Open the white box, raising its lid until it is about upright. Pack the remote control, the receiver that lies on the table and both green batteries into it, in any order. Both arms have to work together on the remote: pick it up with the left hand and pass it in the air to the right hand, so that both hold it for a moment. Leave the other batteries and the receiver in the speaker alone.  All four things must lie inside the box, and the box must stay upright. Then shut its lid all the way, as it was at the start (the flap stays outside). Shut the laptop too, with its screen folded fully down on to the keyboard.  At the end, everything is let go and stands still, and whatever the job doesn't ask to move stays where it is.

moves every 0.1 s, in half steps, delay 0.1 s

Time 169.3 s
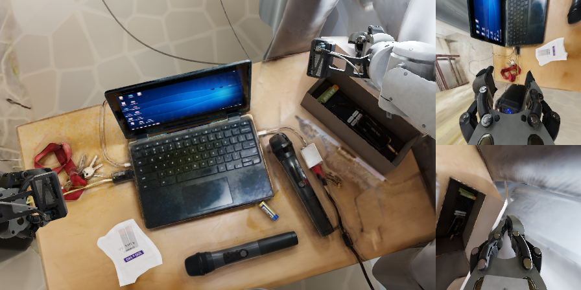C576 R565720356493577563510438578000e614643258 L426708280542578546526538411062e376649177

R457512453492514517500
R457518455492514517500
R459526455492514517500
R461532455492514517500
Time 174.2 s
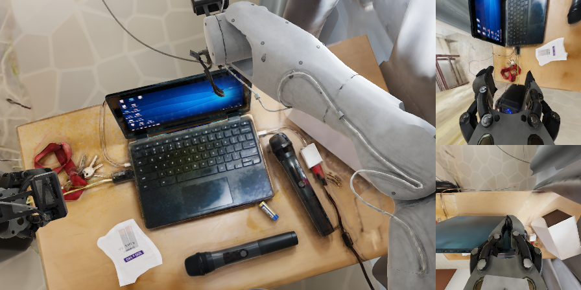C576 R500733353493596529596498528000e561652283 L426708280542578546526538411062e376649177

R515482435498484498500
R516486431500482500500
R520494428500482500500
R522498428500480500500
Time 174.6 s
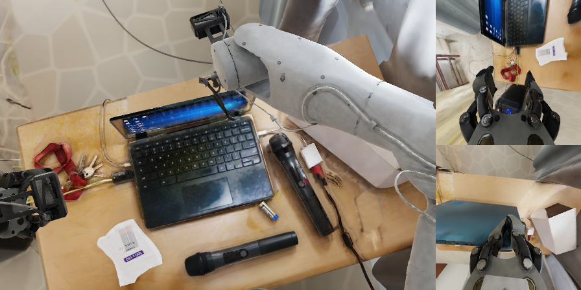C576 R502730340491596527592498538000e572647281 L426708280542578546526538411062e376649177

R520506426500480498500
R520512428500480498500
R520520428500480498500
R520524430500480500500
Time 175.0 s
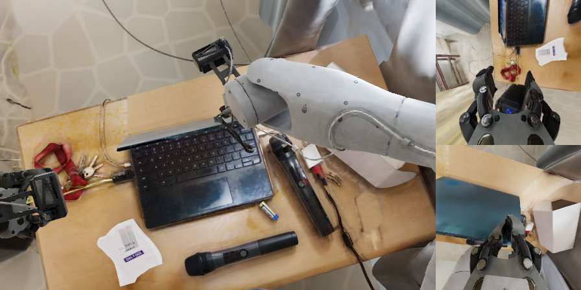C576 R506731327488595527586497551000e582644278 L426708280542578546526538411062e376649177

R520530430500480500500
R520534432500482498500
R517540435500482498500
R517544439500480498500
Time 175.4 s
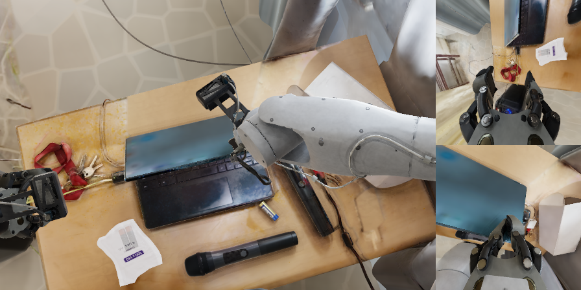C576 R509737314484595526578496562000e589645276 L426708280542578546526538411062e376649177

R516550441500482498500
R516556441500482498500
R516562445498486500500
R516564449498490500500
